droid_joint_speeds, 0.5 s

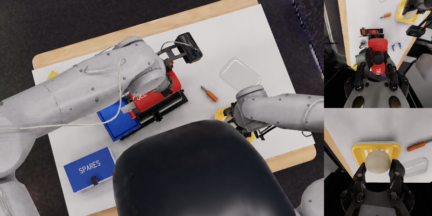R joints -31 -28 -6 -111 -54 -27 57, 261 -255 53, 1 2 -100, 100 5 1, 69. L joints -24 -83 28 -87 -15 -4 -48, 397 -67 272, 7 -26 -96, -97 -23 -1, 30. Camera 140 21 1270, 19 -6 -98, -29 -96 0

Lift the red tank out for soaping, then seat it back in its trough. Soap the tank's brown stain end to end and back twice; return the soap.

[-0.04, -0.06, -0.02, 0.09, -0.05, 0.02, -0.04, 0.72, 0.21, -0.19, 0.13, 0.28, 0.05, -0.05, 0.05, 1.00]
